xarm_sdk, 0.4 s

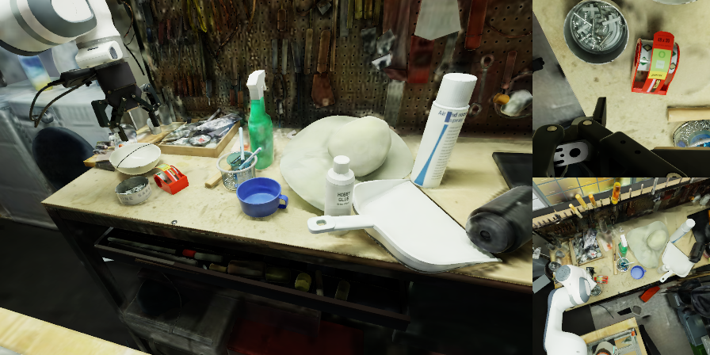R 501 -106 159, -4 -18 -98, 95 -30 1, 88. Camera -13 -599 425, 79 27 -55, 28 -96 -8
arm.set_servo_cartesian([500.6, -106.2, 158.8, 179.3, 10.5, 72.2])
arm.set_gripper_position(850)

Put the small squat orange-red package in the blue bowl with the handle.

arm.set_servo_cartesian([511.5, -117.7, 140.9, 179.9, 11.0, 65.6])
